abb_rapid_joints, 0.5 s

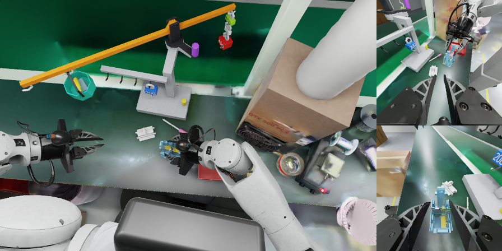R joints -93 -66 49 -107 -14 27 48, 248 104 92, 7 76 -65, 100 -9 0, 48. L joints 76 20 -11 -115 -50 -31 -22, 211 294 187, 38 -66 -64, -87 -50 0, 21. Camera 107 6 907, 27 5 -96, 20 -98 0
T_ROB_R: MoveAbsJ [-92.8,-65.6,48.8,-107.0,-14.1,26.8,48.3], vmax, fine, tool0;
T_ROB_R: g_MoveTo 47.5;
T_ROB_L: MoveAbsJ [76.2,20.4,-11.4,-115.0,-49.5,-31.3,-21.6], vmax, fine, tool0;
T_ROB_L: g_MoveTo 21.0;

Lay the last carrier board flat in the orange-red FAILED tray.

T_ROB_R: MoveAbsJ [-97.9,-65.4,54.7,-97.2,-4.3,3.0,46.4], vmax, fine, tool0;
T_ROB_R: g_MoveTo 42.5;
